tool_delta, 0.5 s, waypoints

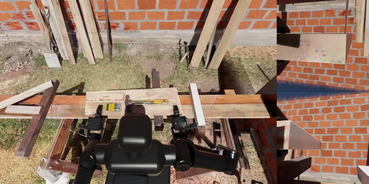R 245 1059 557, -9 -12 99, -1 99 12, 46. L -303 1060 564, 10 -12 99, -1 -99 -12, 48. Camera 1210, -2 83 55, 100 2 0

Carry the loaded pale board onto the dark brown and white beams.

R701503503502502499455 L304487546500498502458
